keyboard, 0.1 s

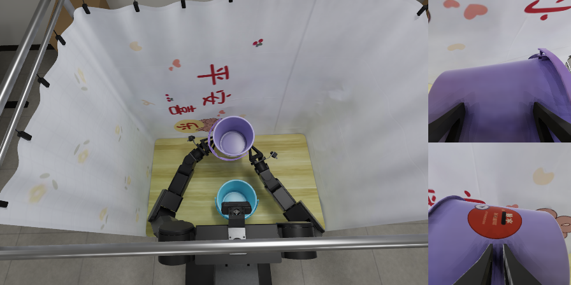R 171 1086 462, -42 -23 88, 0 97 25, 11. L -20 1082 503, 75 -25 61, -13 -96 -23, 73. Camera 1345, -2 91 41, 100 2 0

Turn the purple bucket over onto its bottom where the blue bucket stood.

R> d5 f15 w15 k2 j1 x1 L> d7 f15 w14 k2 x1
